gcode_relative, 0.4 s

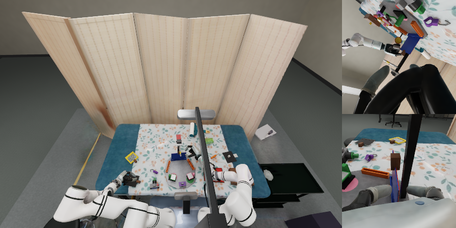R 480 -53 126, 7 91 -41, 100 -5 6, 25, tips 2 95 114, -11 121 143, -15 84 77, -31 79 71, -50 84 67. L 261 336 181, 35 -89 -27, 72 45 -54, 32, tips 26 94 122, 49 121 140, 39 79 81, 55 75 68, 71 79 61. Camera -112 74 1216, 70 -1 -72, -2 -100 -1

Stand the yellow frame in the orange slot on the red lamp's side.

T1 G91 G1 X-5.9 Y-36.8 Z13.6 A0.0 B0.0 C0.0 S31.0
T2 G91 G1 X41.3 Y11.0 Z-25.6 A14.5 B-4.8 C-16.0 S37.6
